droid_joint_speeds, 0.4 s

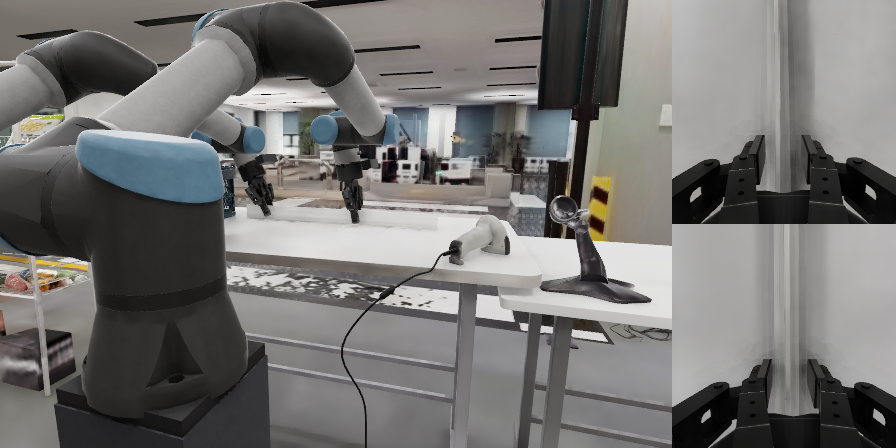R joints -184 -33 53 -110 -100 87, 830 -213 28, 0 -18 -98, -100 1 0, 29. L joints -194 -32 54 -118 -114 75, 829 77 33, -1 -42 -91, -100 1 0, 29. Camera -298 -522 225, 93 31 -19, 31 -95 0

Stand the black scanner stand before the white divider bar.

[0.00, -0.04, -0.07, 0.12, 0.00, 0.00, 0.11, 0.00, -0.06, -0.03, 0.08, 0.00, 0.00, 0.58]
